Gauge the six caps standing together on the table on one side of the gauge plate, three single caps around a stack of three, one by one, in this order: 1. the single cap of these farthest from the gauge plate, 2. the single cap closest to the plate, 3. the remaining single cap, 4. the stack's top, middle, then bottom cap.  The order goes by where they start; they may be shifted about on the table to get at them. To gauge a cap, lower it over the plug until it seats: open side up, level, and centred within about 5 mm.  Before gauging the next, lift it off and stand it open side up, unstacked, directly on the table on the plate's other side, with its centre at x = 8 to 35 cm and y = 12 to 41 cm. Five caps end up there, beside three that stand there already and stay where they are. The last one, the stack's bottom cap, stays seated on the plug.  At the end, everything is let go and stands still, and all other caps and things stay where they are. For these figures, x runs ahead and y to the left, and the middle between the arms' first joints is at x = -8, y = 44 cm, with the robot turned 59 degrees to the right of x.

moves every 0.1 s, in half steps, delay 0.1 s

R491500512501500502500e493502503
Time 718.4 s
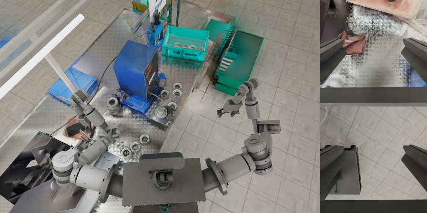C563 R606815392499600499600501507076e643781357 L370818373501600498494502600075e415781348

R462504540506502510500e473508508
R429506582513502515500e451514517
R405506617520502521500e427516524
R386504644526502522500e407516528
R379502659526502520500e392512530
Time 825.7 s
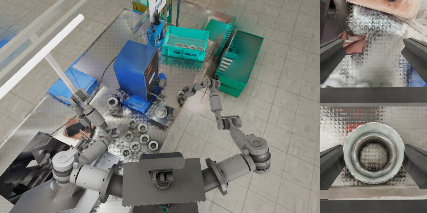C563 R531847455456587523545499589069e590784364 L370818373501600498494502600075e415781348

R500500500500500500495
R500492500500500500495
R500484500500500500505
R500480500
R498478501
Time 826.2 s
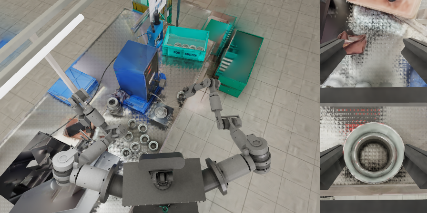C563 R531847454457587522545500589069e590783364 L370818373501600498494502600075e415781348

R500480502
R500480500
R500488500
R500496502
hold
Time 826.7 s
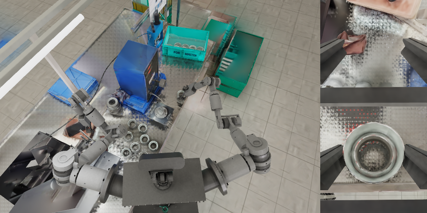C563 R530842454457587522545500589069e589782365 L370818373501600498494502600075e415781348

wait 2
R492490498e500500500
R470462495501502502500e498498501
R439428488505502505500e495496505
R412404471506498508500e492492508
R396394445507494506500e491488512
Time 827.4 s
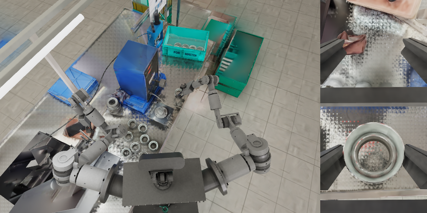C563 R522832453455586525547499588069e589781366 L370818373501600498494502600075e415781348

R386398416503490505500e491486514
R387414387501486502500e490484516
R401434370500486498500e492484515
R423458363497484495500e494484515
R448478373497486493500e495486513
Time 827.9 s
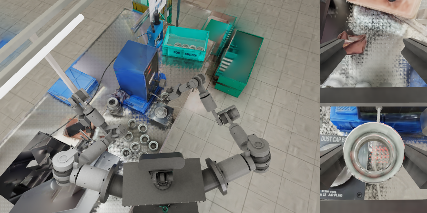C563 R495810426451585521539500592069e587778370 L370818373501600498494502600075e415781348

R470494399498490491500e498490510
R485500439499492494500e499494506
R495500476e500498502
R499500496
hold
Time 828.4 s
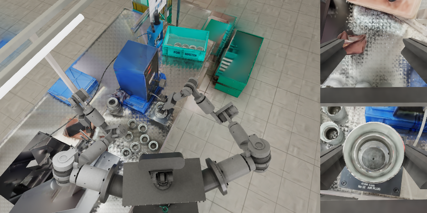C563 R489809407454587516532499595069e586776371 L370818373501600498494502600075e415781348

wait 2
R500510498
R500522498
R501526496
R501526496e495524476
R500516498e490522479
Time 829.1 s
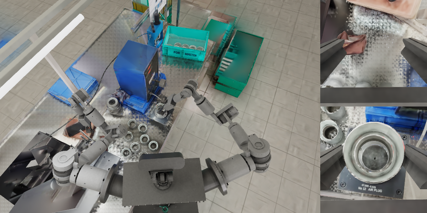C563 R489813407454587517533499594069e587778370 L370818373501600498494502600075e415781348

R500514500
R498518500
R500518500
R500516500
R500516500e494516482
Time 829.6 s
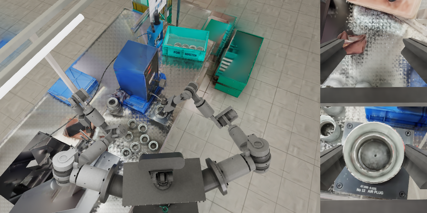C563 R489817407454587517533499595069e586782366 L370818373501600498494502600075e415781348

R500514500e492516482
R500512498
R500512498
R500510500
R500510500
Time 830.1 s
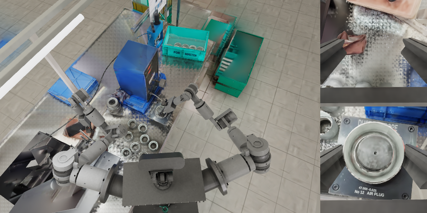C563 R489821407454587516533500594069e586785364 L370818373501600498494502600075e415781348

R500508500
R500508500e493510486
R500506500e491510486
R499506498
R500506500
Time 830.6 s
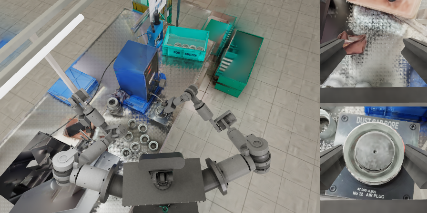C563 R489823407454587516533499594069e585786362 L370818373501600498494502600075e415781348

R500504502
R500506500
R500506500
R500504500
R500504500
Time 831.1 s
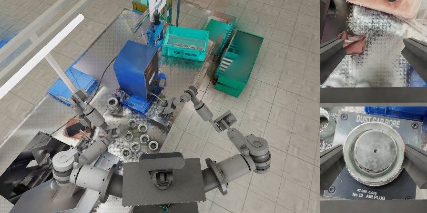C563 R489824407454587516533500594069e585787361 L370818373501600498494502600075e415781348

R500506500e494508488
R500506500e493508488
R499504498
R500504498
R500506500
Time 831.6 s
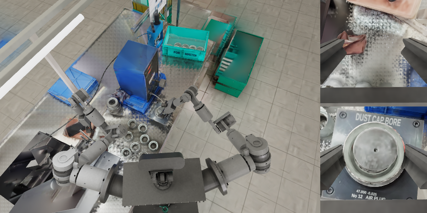C563 R489825407454587516533499594069e584788359 L370818373501600498494502600075e415781348

R500504500
hold
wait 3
R500500500500500500514
R500500500500500500506
R500500500500500500505
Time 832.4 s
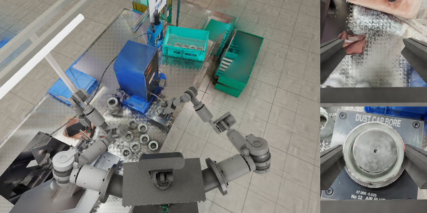C563 R489825407454587517533499594070e584788359 L370818373501600498494502600075e415781348

hold
hold
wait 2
R500490500
R500480500
R500476500
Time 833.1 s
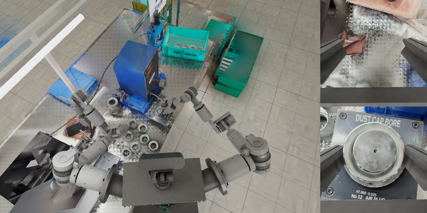C563 R489824407454587517533499595073e584788360 L370818373501600498494502600075e415781348

R500474500
R502474500
R504476499
R507476497
R509476498
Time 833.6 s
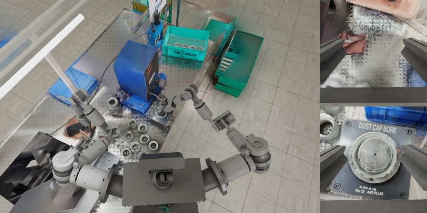C563 R489818407454587517532499595073e582785362 L370818373501600498494502600075e415781348

R509476498e490498498
R509476498e488498497
R507478496
R507478497
R509476498
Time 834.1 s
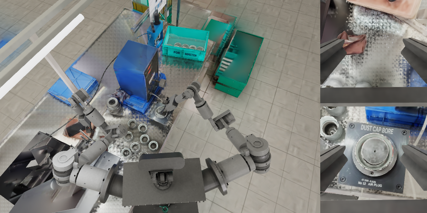C563 R491812406454587517532499595073e581784363 L370818373501600498494502600075e415781348

R509476498
R504486499
R500496500
hold
hold
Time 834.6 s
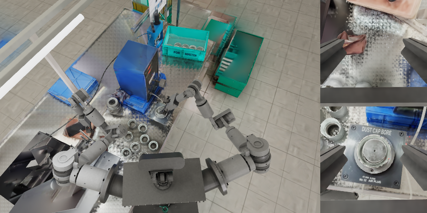C563 R492808406454587517532499595073e581782364 L370818373501600498494502600075e415781348

hold
hold
hold
hold
hold
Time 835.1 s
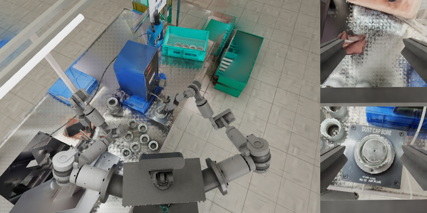C563 R492808406454587517532499595073e581782364 L370818373501600498494502600075e415781348

hold
hold
hold
hold
hold
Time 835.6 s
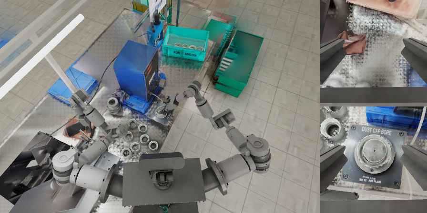C563 R492808406454587517532499595073e581782364 L370818373501600498494502600075e415781348

done
